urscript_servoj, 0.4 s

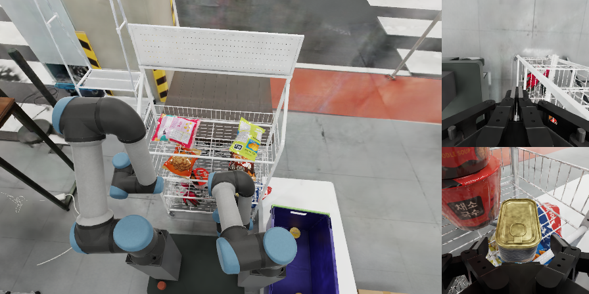R joints -167 29 79 115 -127 29, 457 -160 425, 70 -46 -55, -55 -84 0, 85. L joints -175 -48 146 -195 -92 -88, 348 406 763, 12 -3 -99, 99 5 12, 1. Camera -196 -40 1943, 57 2 -82, 8 -100 3
servoj([-2.9199, 0.5069, 1.3704, 2.0129, -2.2123, 0.5100]) # right
rq_move(1) # right
servoj([-3.0535, -0.8375, 2.5449, -3.3983, -1.6088, -1.5341]) # left
rq_move(251) # left

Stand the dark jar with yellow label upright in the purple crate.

servoj([-2.9748, 0.5187, 1.3176, 2.0283, -2.1735, 0.4665]) # right
rq_move(109) # right
rq_move(255) # left
